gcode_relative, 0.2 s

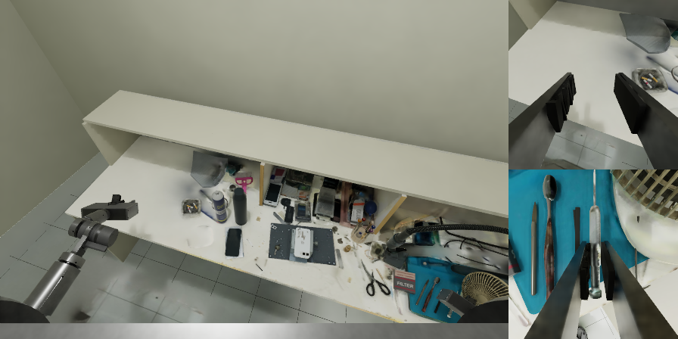R 274 -755 79, 31 -28 -91, -69 -73 0, 10. L 635 537 248, 74 2 -67, 1 -100 -1, 37. Base. Camera 62 -1 1114, 66 0 -75, 0 -100 0

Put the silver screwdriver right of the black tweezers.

T1 G91 G1 X-3.4 Y-5.9 Z0.2 A-0.4 B0.3 C-0.2 S0.0
T2 G91 G1 X0.0 Y0.0 Z0.0 A0.0 B0.0 C0.0 S36.5
